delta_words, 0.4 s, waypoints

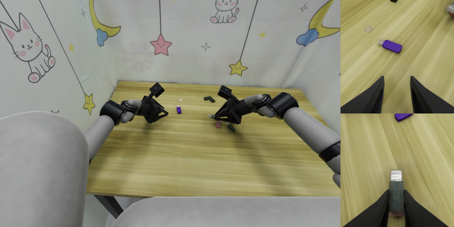R 196 508 478, -66 71 25, 38 3 92, 17. L -27 504 505, 70 57 43, 52 -1 -85, 33. Base. Camera 555, 0 72 70, 100 0 0

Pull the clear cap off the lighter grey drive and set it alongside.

R left 93 down 9 away 7 ccw 16 close 17 L right 11 down 7 near 4 cw 21 tipright 2 open 1 B500500500
